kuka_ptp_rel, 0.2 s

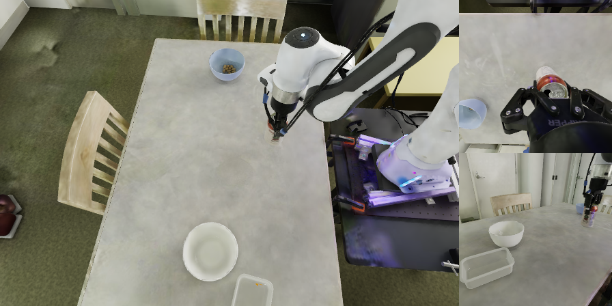R joints -6 1 -5 -151 0 153 -12, 419 -81 133, -1 0 -100, 0 100 0, 65. Camera 540 395 852, 4 -45 -89, -100 -7 0

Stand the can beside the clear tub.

PTP_REL {A1 1.97, A2 -1.11, A3 1.95, A4 -1.43, A5 -0.14, A6 0.37, A7 0.59}
GRIP(64.3)
